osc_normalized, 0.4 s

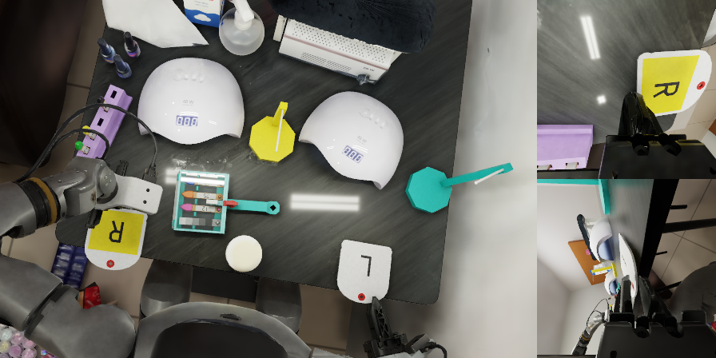R 76 -279 13, 91 30 -30, -32 0 -95, 11. L 178 216 12, -14 -8 -99, -99 0 14, 1. Camera 146 30 859, 15 -9 -99, 17 -98 11

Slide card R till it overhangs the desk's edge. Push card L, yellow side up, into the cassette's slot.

[0.017, -0.002, 0.083, 0.000, 0.000, 0.000, 0.73, 0.008, 0.000, 0.000, 0.000, 0.000, 0.000, 0.97]
